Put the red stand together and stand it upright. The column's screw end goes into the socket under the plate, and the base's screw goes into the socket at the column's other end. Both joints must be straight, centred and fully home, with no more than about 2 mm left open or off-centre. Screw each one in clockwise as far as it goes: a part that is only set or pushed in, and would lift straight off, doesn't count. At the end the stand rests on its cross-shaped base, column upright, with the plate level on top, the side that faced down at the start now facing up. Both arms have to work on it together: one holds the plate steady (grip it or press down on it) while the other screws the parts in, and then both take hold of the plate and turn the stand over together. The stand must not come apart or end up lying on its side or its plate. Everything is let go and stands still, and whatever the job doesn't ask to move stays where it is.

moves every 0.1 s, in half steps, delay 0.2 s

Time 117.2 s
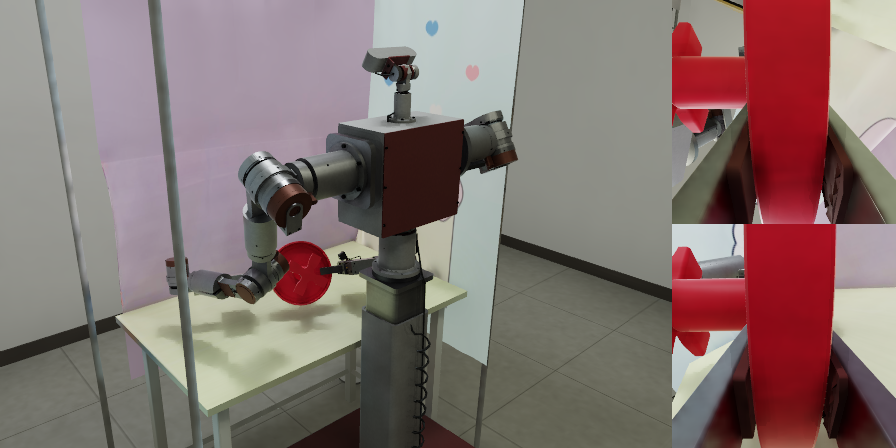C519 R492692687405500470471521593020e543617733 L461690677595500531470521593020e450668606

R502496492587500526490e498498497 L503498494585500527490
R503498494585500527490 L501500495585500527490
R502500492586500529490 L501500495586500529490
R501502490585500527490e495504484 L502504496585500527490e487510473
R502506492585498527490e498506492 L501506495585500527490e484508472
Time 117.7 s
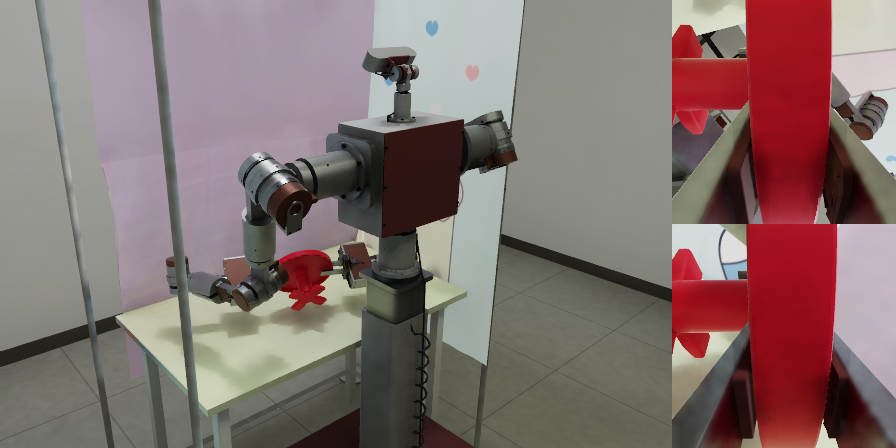C519 R493690686404500471478434572020e539616726 L462690675595500530477434572020e448670600

R504514495581500525490 L501514495580500526490
R502518492577500525490 L504518495576500523490
R500526493556498516490e508524498 L501526497557500518490
R501534495537500511490e519530517 L499534498535500512490
R502534499517500506490 L500534500516498504490
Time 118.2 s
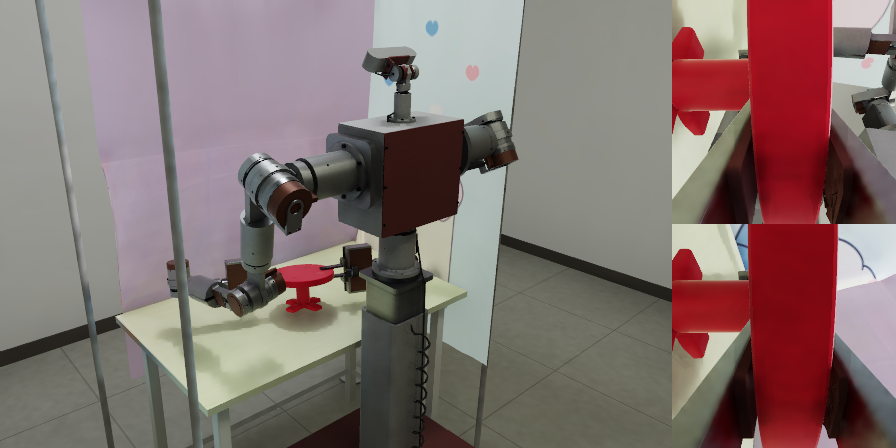C519 R493694684405500470498400507020e538619721 L462694673595500530497400507020e445671596

R503534498 L500530500
R502522499e521522529 L500518500e481496495
R502512499e523514540 L500510500e484498493
R501506502 L500504500
hold
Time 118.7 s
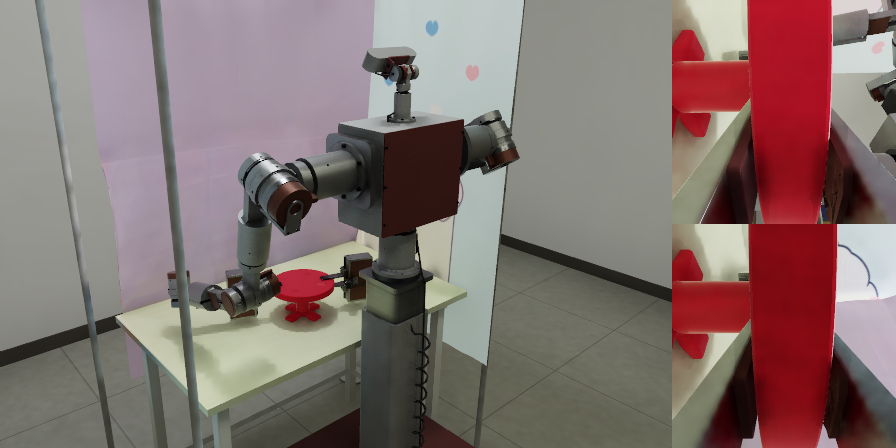C519 R494701684405499469501400500020e542625725 L463701674595499531500400499020e441670595

hold
hold
R500502500500500500523 L498502501500500500523
R502500499500500500523 L498502501498500501523
R513500502500500500513 L488500495498500501513
R522500506e524508537 L477500492
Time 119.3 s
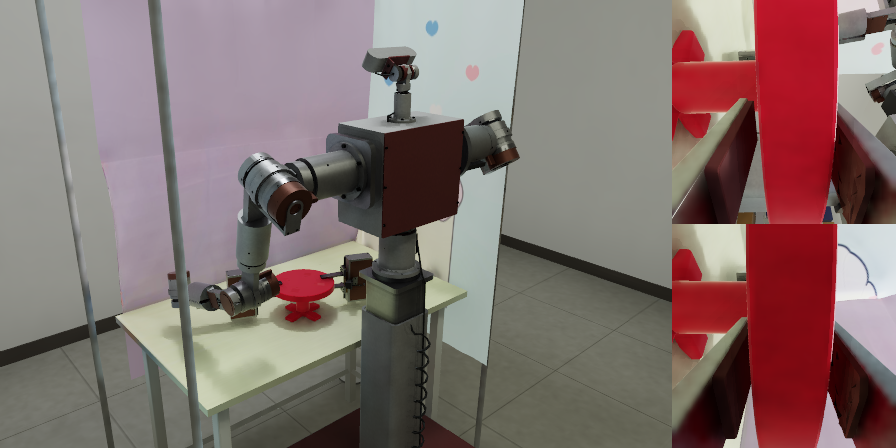C519 R493701684405499470501400500042e545626728 L463701674595499531500400500042e439670595

R540500514e533514548 L458500487
R558502524 L442500483
R547500517 L453500486
R531500510 L467498491
R514500504 L484498496
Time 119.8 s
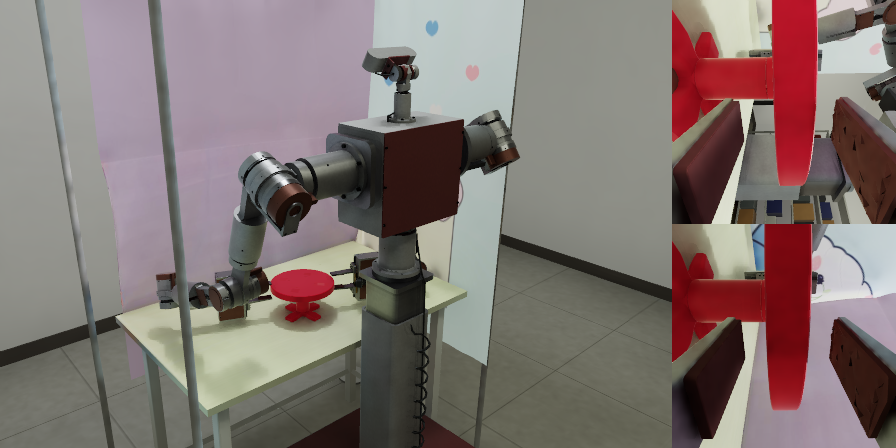C519 R504701687405499469501400500042e549628734 L452701671595500531500400500042e433667596

Re510502513 L496500500
Re510502513
hold
hold
hold
